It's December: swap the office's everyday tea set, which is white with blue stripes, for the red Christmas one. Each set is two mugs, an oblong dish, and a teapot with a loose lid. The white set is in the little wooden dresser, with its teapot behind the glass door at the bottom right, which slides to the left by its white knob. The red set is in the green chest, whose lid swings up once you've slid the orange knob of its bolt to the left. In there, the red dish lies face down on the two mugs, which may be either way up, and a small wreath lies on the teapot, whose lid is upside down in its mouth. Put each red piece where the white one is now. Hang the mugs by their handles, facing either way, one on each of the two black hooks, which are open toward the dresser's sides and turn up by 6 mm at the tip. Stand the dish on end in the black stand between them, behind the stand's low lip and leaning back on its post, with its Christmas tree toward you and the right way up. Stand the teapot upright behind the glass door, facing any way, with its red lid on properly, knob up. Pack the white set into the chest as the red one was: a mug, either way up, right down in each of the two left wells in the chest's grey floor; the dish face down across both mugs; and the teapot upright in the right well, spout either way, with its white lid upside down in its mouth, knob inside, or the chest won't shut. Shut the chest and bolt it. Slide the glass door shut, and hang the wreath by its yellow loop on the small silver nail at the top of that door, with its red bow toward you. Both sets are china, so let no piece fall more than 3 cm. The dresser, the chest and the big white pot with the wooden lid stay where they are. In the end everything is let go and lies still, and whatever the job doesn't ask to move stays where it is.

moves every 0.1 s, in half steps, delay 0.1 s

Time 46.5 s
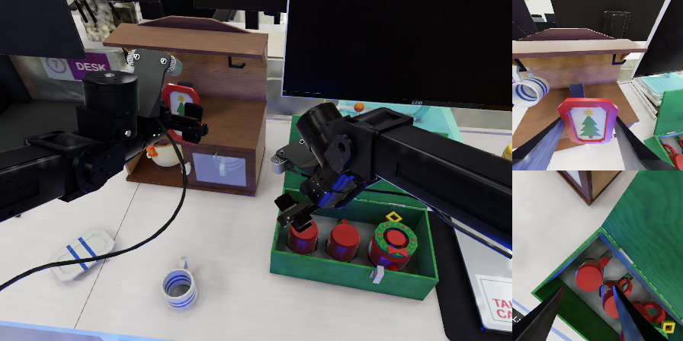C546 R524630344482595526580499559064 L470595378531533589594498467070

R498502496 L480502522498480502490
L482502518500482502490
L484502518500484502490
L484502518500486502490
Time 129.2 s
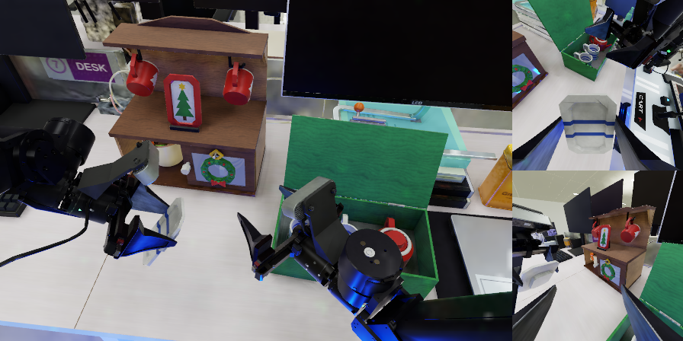C546 R502607334431496572572506569085 L470614326580559504521479404070

R518478466509470505500 L551462488507514469490
R516476462509468505500 L551460488507514469490
R521476453509462505500 L559456485506516465490
R516480462507470505500 L549460487505514471490
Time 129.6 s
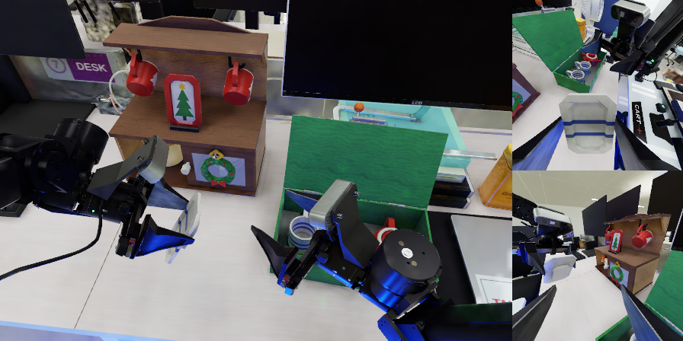C546 R507603328419491558558504582085 L480609324589545499509481402070

R518480460509468505500 L551456486507516469490
R525480455509464505500 L557454486508518465490
R520480462506470503500 L547460487507516469490
R514482464506472503500 L547456487509516469490
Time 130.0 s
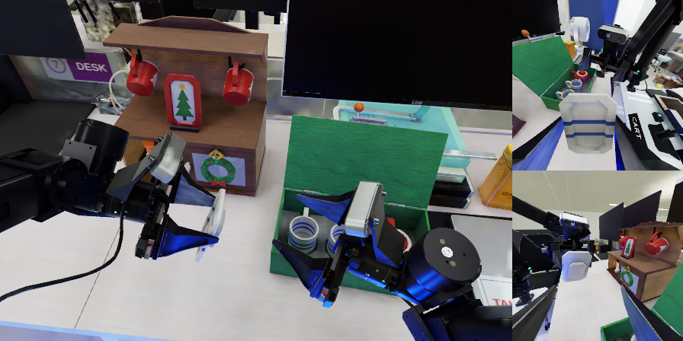C546 R511599321410486541541502591085 L490604321595529492497484401070

R518486466506472503500 L555454484508518467490
R515490472504478504500 L545458485507516471490
R504496483502488502500 L539460488507514475490
R499500492 L537468490506514477490
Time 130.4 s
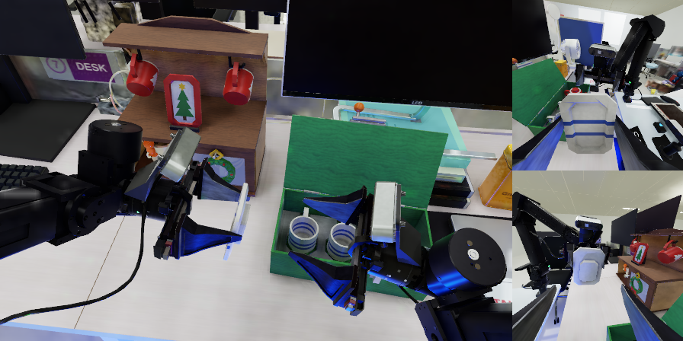C546 R514597316405483528528499596085 L498598319598513485487490401070

R500502496 L537468488508514477490
R500504498 L529470489508512481490
L521474494506508483490
L517482494505506487490
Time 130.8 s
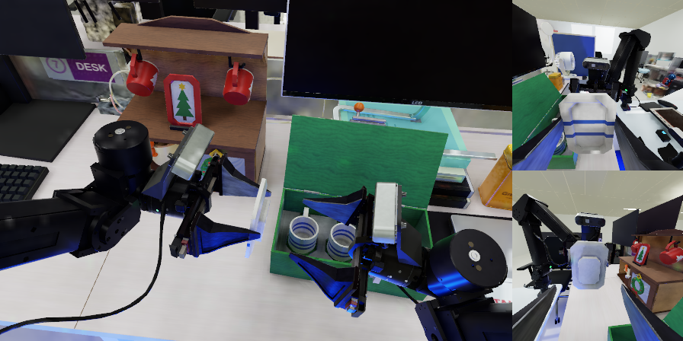C546 R514596316405482527527499596085 L505594317598502478478495403070

L516484496505504489490
L514484496505504489490
L514486498503504492490
L514486498505502491490
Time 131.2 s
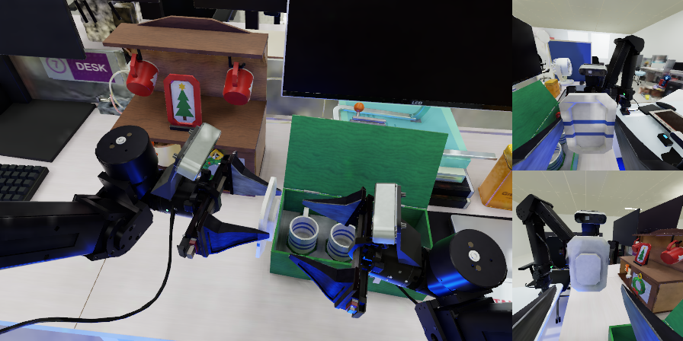C546 R514597315405483526527499596085 L508592316597497474474497403070

L512486499505502491490
L506488503503500494490
L503490506
L503492506
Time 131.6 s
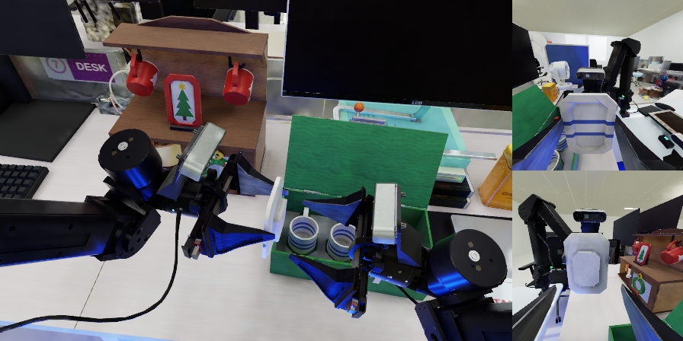C546 R514597315405483526527499596085 L509591315596494472472499404070

L503494506
L503496506
L500496504
hold
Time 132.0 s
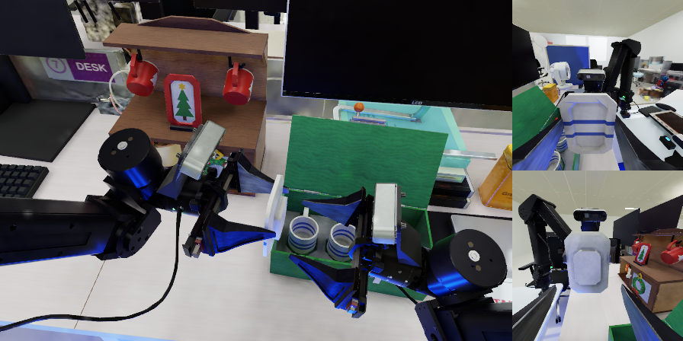C546 R514597315405483526527499596085 L509590315596494472472499404070

hold
hold
R484496502
R470494503
R475496507
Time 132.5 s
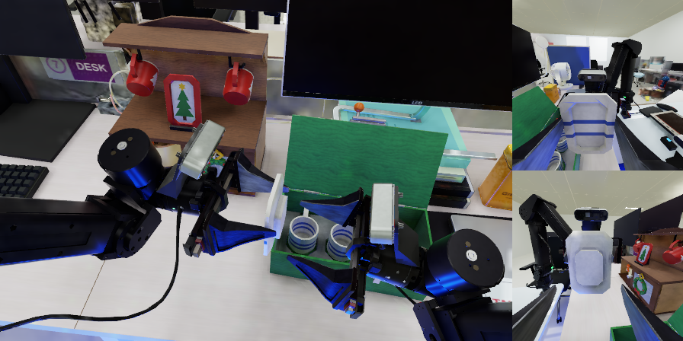C546 R512597315405483525526500597085 L509590315596493473473500404070

R479496510
R479496510500504502500
R479494510
R487496509
